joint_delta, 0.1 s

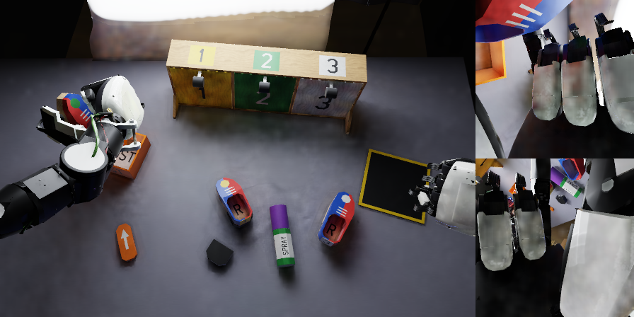R joints -33 -18 45 -86 42 -26, 358 -280 163, 0 0 -100, -38 -93 0, 47, tips 39 107 69, 43 36 75, 22 73 5, 37 71 -9, 48 71 -25. L joints 31 -55 63 87 28 22, 515 336 108, -1 35 -94, 90 -40 -16, 40, tips 44 -104 71, 44 -38 74, 22 -72 11, 34 -72 -3, 47 -70 -18. Camera 173 51 726, 40 1 -92, 2 -100 0

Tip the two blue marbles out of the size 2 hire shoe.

R500500500500500500498t500500500i500500500 L529470476573576494480t500500500
